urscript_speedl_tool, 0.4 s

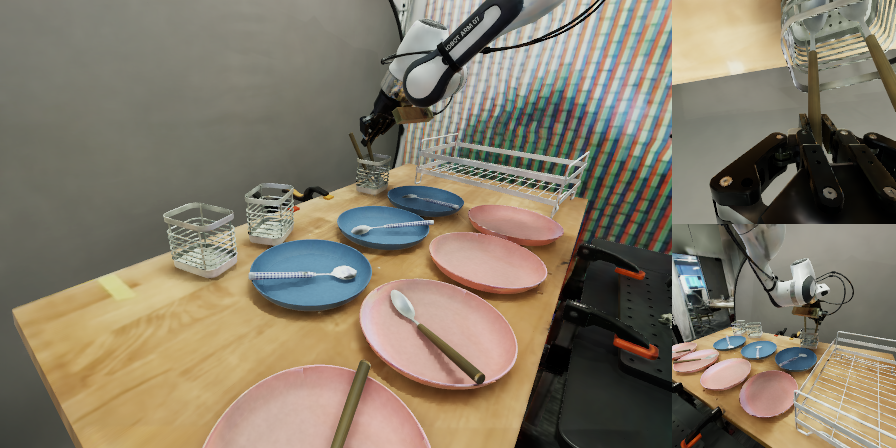R 101 181 1001, -33 85 42, -78 0 -63, 13. Camera 319, 1 42 91, 100 -3 0

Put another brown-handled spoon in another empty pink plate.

speedl(in_tool([-0.024, 0.010, -0.025, 0.00, 0.00, 0.01]), a=5)
rq_move(254)
